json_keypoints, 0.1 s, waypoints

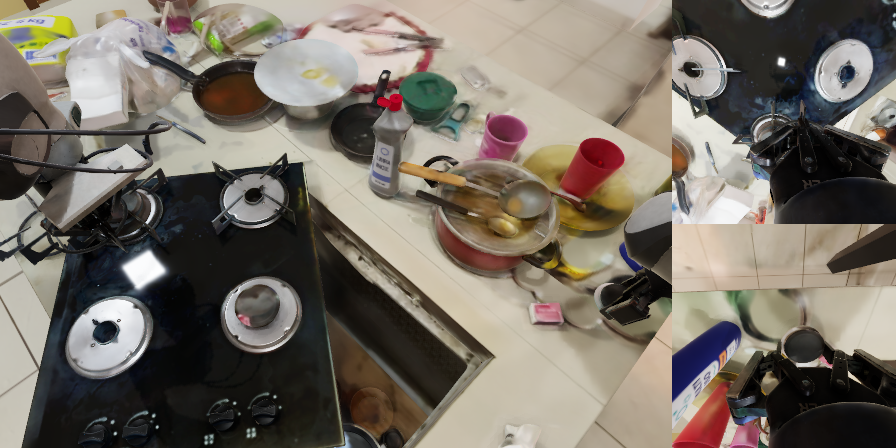R 464 -470 56, 10 9 -99, -70 71 0, 70. L 514 395 156, -1 1 -100, -84 54 2, 4. Camera 148 2 748, 55 2 -84, 4 -100 0
{"right": {"points": [452.5, -481.4, 174.8, 496.0, -502.1, 56.0, 432.8, -438.2, 55.8]}, "left": {"points": [515.1, 393.2, 276.0, 503.8, 401.2, 156.2, 523.7, 388.3, 155.8]}}

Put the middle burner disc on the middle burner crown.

{"right": {"points": [452.4, -481.2, 175.0, 491.3, -497.5, 56.3, 437.4, -442.9, 55.9]}, "left": {"points": [490.6, 353.6, 283.7, 481.9, 359.4, 163.7, 499.0, 348.5, 163.7]}}
